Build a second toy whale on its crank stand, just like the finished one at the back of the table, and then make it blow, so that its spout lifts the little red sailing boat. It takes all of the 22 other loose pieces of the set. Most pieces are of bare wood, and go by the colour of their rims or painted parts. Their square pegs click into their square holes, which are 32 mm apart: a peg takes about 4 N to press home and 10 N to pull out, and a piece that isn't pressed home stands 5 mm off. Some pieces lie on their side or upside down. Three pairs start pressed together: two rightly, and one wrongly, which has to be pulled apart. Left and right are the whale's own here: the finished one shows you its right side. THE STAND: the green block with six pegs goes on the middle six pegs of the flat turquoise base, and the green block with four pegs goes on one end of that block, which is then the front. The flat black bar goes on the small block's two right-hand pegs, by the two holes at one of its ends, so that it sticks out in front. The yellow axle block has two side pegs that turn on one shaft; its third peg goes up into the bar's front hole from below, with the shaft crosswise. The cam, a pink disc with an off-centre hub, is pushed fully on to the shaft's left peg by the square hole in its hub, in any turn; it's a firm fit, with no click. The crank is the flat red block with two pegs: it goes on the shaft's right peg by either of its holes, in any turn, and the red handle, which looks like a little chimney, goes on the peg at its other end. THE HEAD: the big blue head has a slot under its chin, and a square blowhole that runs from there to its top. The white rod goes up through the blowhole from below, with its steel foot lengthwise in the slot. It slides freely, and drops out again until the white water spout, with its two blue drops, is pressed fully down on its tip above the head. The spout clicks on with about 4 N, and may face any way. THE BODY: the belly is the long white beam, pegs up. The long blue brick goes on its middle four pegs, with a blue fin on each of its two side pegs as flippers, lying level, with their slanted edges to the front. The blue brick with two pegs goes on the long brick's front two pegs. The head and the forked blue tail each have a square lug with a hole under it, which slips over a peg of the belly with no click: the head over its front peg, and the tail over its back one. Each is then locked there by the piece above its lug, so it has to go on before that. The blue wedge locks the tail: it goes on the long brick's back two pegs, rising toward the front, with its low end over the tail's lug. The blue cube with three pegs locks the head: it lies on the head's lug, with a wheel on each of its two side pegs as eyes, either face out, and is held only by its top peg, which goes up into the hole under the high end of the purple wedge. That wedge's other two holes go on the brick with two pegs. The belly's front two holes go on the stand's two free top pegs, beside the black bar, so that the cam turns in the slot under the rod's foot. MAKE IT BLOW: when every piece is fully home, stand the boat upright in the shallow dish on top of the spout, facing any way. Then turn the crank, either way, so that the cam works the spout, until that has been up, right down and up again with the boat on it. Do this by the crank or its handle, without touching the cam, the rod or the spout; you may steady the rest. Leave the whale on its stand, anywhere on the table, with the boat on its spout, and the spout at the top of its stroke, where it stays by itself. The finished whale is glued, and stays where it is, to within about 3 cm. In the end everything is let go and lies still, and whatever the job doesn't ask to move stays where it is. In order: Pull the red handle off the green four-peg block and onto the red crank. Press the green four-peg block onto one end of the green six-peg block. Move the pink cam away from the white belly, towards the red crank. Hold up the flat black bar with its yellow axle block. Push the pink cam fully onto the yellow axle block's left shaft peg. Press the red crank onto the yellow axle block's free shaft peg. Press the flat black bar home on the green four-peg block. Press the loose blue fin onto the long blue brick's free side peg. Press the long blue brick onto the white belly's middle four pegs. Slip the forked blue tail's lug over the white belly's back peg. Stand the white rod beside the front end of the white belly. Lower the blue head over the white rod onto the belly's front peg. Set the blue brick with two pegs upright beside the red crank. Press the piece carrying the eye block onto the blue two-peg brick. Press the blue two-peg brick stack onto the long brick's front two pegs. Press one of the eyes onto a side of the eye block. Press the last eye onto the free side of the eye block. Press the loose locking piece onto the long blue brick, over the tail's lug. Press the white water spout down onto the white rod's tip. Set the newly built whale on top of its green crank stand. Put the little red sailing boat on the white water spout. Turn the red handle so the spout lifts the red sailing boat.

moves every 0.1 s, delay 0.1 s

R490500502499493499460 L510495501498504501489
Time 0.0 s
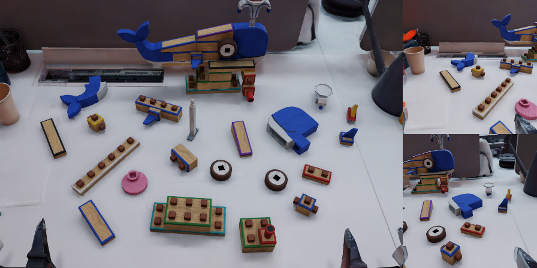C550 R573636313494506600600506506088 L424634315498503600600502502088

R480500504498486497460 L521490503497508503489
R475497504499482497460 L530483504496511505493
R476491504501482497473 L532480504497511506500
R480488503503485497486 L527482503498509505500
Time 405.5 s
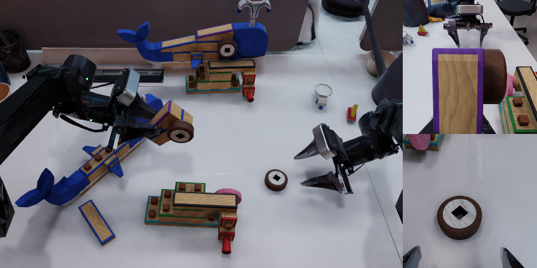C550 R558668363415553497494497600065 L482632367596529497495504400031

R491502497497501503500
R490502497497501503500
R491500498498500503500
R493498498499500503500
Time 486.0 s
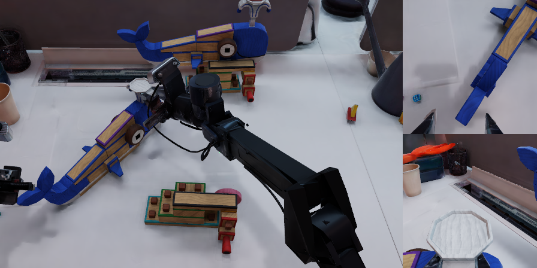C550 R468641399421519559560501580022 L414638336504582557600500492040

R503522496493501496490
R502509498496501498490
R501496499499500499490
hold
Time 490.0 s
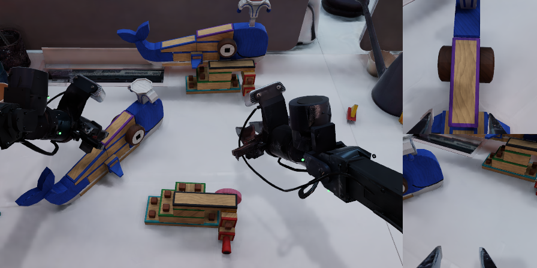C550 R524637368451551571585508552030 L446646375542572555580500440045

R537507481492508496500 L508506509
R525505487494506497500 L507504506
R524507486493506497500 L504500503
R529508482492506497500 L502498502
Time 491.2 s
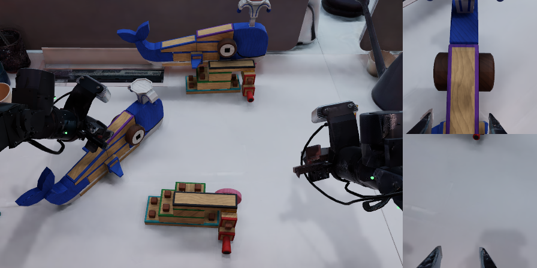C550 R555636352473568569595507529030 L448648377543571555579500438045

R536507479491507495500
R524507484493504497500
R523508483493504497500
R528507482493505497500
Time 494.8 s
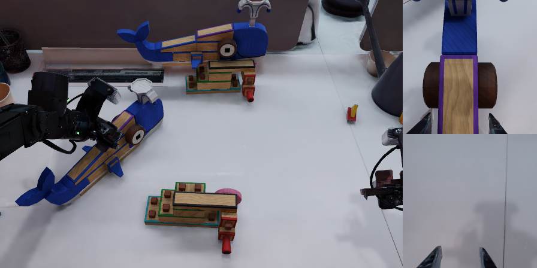C550 R585637336494582557600500510030 L452653382545571555578499437045

L502505505
L501505505
L499503503500498501473
L498501502501498501473
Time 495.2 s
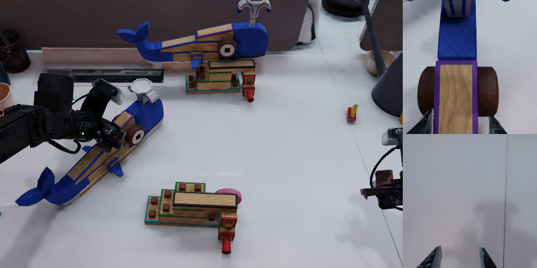C550 R585637336494582557600500510030 L453655383544571555578499438035

L498500501500499501484
L499500501500499500488
L499501501500499500488
L499501501500499500488
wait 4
L500488500
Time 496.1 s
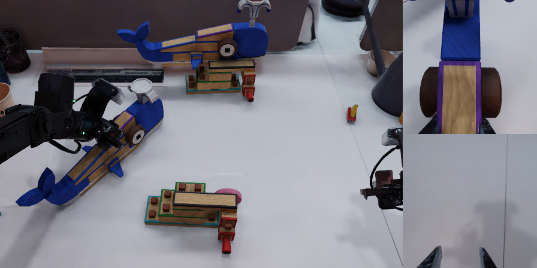C550 R585637336494582557600500510030 L452655383544571555579499438031

L501475499
L510465490501508500490
L521455483503517499490
L531452478505523497490
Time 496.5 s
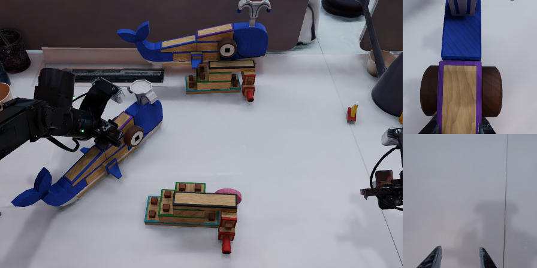C550 R585638336494582557600501510030 L453652380543576549577498436031

L538453476506525495490
L532460481506520494490
L530464480506519495490
L530464478506520495490
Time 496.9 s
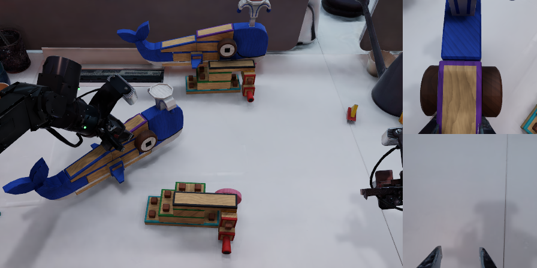C550 R585638336494582557600501510030 L463645372554576538560497420031

L526465482506518495490
L532462479506520493490
L534461475505521493490
L530465477504518493490
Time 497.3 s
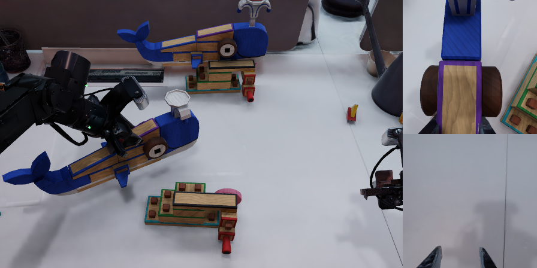C550 R585638336494582557600501510030 L470640365559576528544499410031

L531465475504519493490
L531464473504520493490
L528466477504518493490
L531468474502519492490
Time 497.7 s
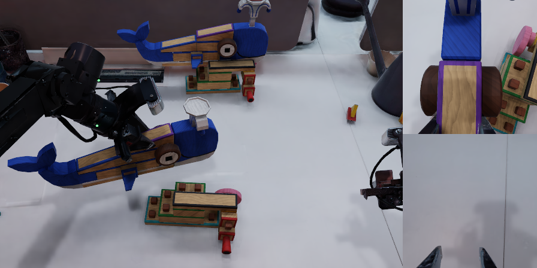C550 R585638336494582557600501510030 L479633358563576517527500404031

L531471473501519492490
L528473474501518492490
L527476475500517491490
L524478479500514492490
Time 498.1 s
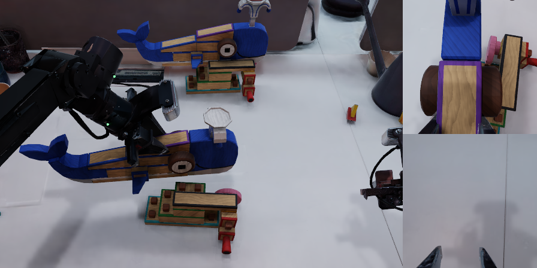C550 R585638336494582557600500510030 L486630352565576506509500400031

L521480481500512492490
L518480482500511492490
L515480485500509491490
L513484488500507491490
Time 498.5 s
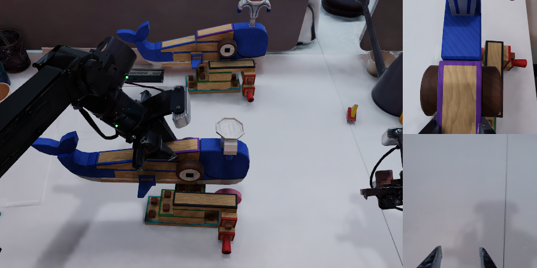C550 R585638336494582557600501510030 L490629348565576500500499400031

L512487490500505491490
L511489491500504491490
L511489491500504491490
L511486492501504491490
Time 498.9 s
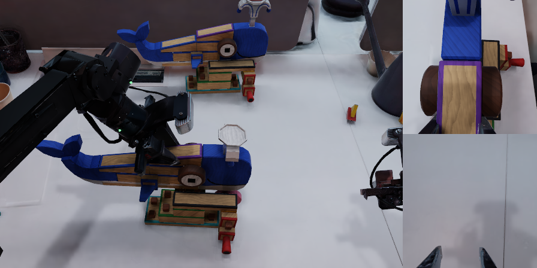C550 R585638336494582557600500510030 L491632347565576498499499400031

L509486492500504492490
L509485492500503492490
L509485492500503492490
L509485492500503492490
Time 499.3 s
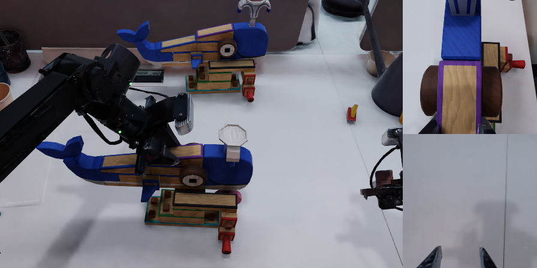C550 R585638336494582557600500510030 L491632347566575499499500400031

L508485492500504493490
L508485493499504493490
L508486493499503493490
L506487495499502494490
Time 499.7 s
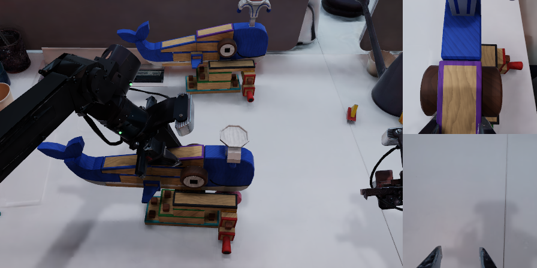C550 R585638336494582557600500510030 L492630346568573497497499400031

L504491498500501496490
L501494499
L501495499
L501496500
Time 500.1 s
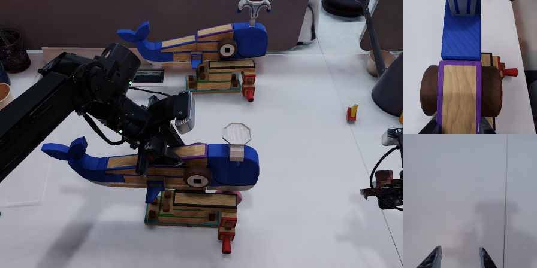C550 R585638336494582557600500510030 L493629345570571496496499400031

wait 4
L499501500501500501490
L499501501501500502490
L499503501
L499506500
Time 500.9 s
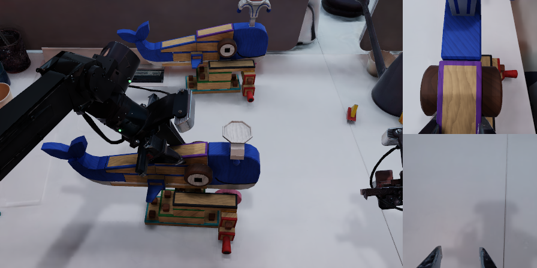C550 R585638336494582557600501510030 L493628345570571497496500400031

L499508500
L499507500
L498505501
L498504501
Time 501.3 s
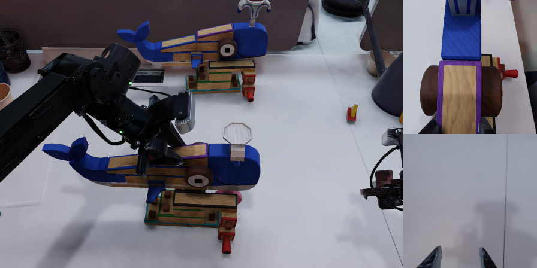C550 R585638336494582557600501510030 L494629345570571497496500400031

L498504500
L498504500
L498504500
L498503501
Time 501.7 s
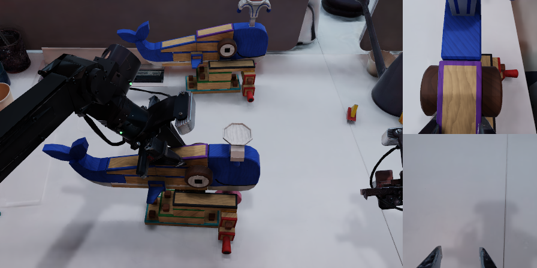C550 R585638336494582557600501510030 L493630345570571497496499400031

L499502501
hold
hold
hold
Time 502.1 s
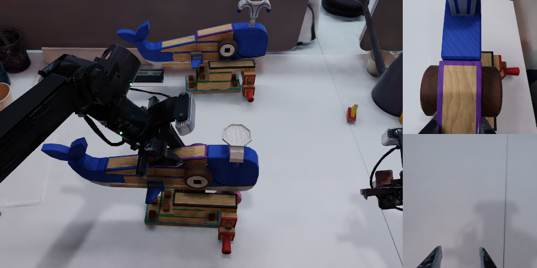C550 R585638336494582557600501510030 L493630345569572497496500400031

hold
L499503500
L498505500
L498505500
L499503501
L499502501
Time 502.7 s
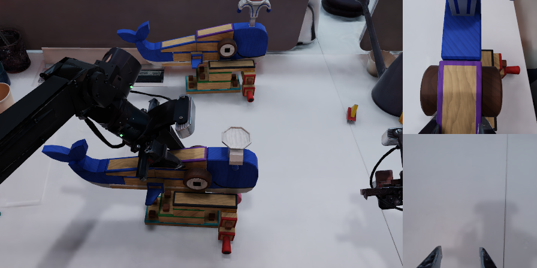C550 R585638336494582557600501510030 L493632345569572497496500400031

L499502500
L499503500
L499503500
L499503501
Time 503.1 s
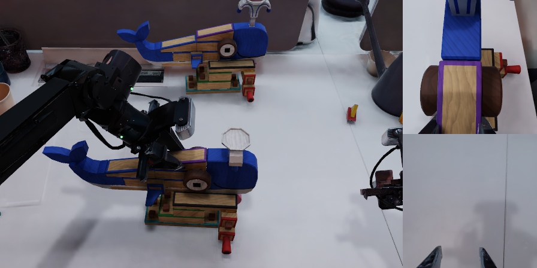C550 R585638336494582557600501510030 L493633345569572497496500400031

L500503501
L500503500
L500504500
L500502500
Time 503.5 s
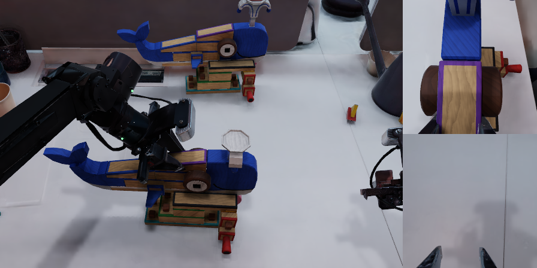C550 R585638336494582557600501510030 L493634345569572497496500400031

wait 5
L496515500498499505490
L491529499496498509490
L486538499494497513490
L482547498492496517490
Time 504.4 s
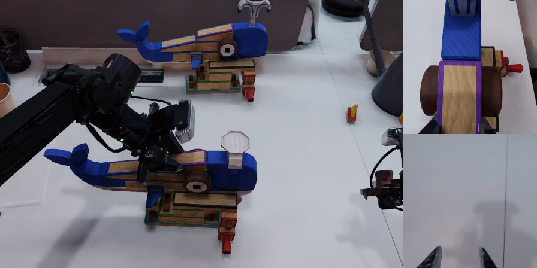C550 R585638336494582557600501510030 L493635345569572497496500400031

L482542498493497517490
L482541497493497517490
L486529498496498513490
L491517499498499508490
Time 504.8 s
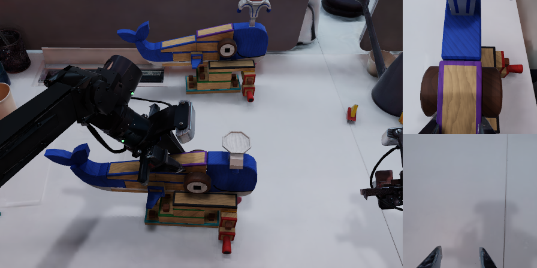C550 R585638336494582557600501510030 L493635345569572497496500400031

L496508500499500504490
L500498500501500501490
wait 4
R502503510501502500492
R505507520503504499492
R509509531506506498500
R511508537507507497500
R510507534507506497500
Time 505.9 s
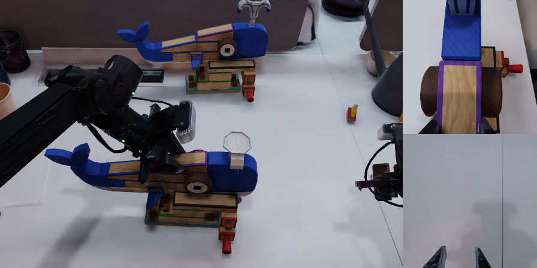C550 R587642344498580560600499505023 L493635345569572497496500400031

R509506535507507497500
R510504539509507498500
R511506540509508498500
R512505540509508498500
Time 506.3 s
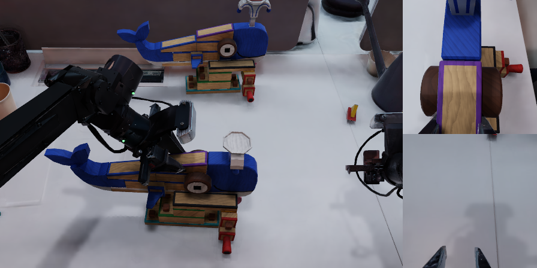C550 R590648357504576565600497497023 L493635345569572497496500400031

R511504541509508498500
R511504541509508498500
R511505540510508498500
R511505540510508499500
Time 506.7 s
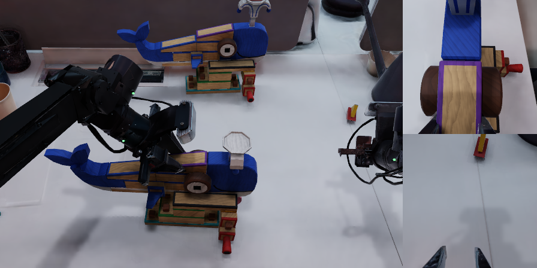C550 R593652371511570570599495489023 L493635345569572497496500400031

R511504540510508499500
R511503540510508499500
R511503539510508499500
R511504539510508499500
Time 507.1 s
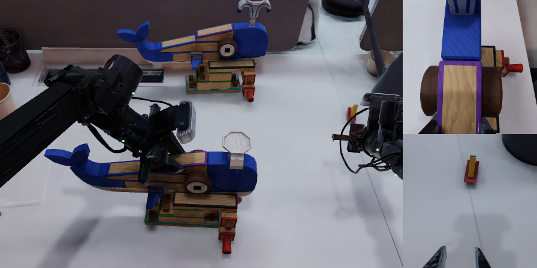C550 R596657384518564575598496480023 L493635345569573497496500400031

R511504539510508500500
R510503537510507500500
R509502533510507500500
R506498521507505500500
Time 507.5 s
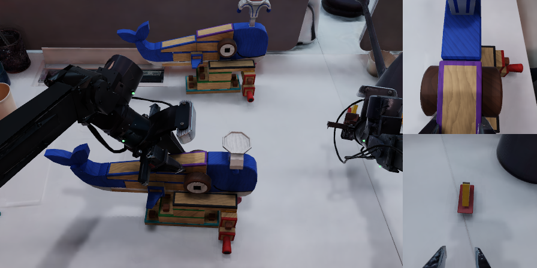C550 R600662397524557579596498473023 L493635345569573497496500400031

R506497517506504500500
R506497518506504500500
R507499518506504500500
R506499514505504500500
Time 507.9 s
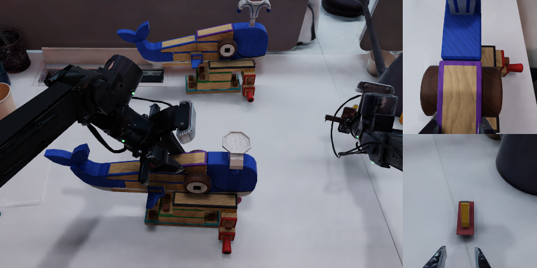C550 R601664403526553581595500470023 L493635345569573497496500400031

R505495510505504499500
R505494509504503499500
R504495509503502499500
R503497509
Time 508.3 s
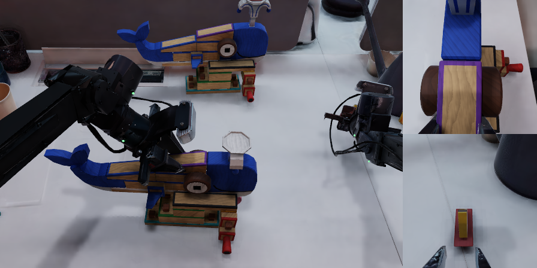C550 R602665406527551581595500468023 L493635345569573497496500400031

R504499509
R504499508
R503498505
R503496503
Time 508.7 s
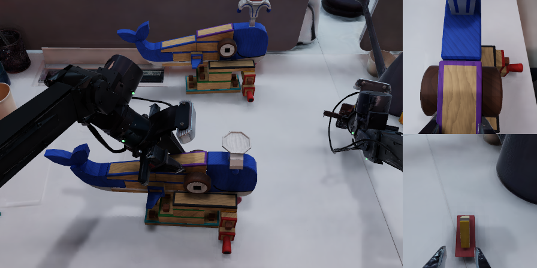C550 R602666408527551582595500468023 L493635345569573497496500400031

R503495502
R503495502
R502496501
R502496501
R502497501
R501497501
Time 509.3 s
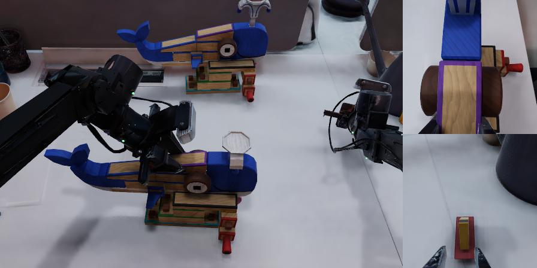C550 R603666409528551582594500467023 L493635345569573497496500400031

R501497501
R500498501
R500498501
hold
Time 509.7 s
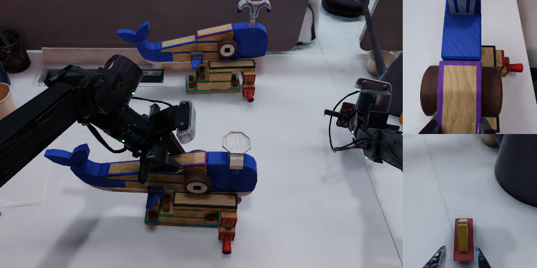C550 R603665409529550582594500467023 L493635345569573497496500400031

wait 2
R502504507
R505507512
R505511512
R505512508
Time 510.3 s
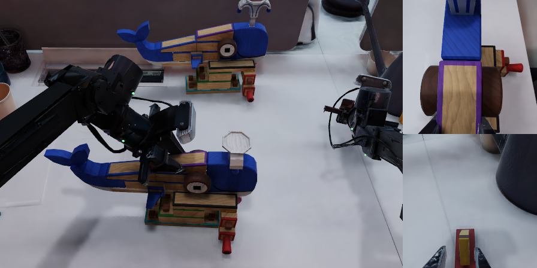C550 R604666413529548582594501466023 L493635345569573497496500400031

R503509507
R501507506
R501507505
R501508505
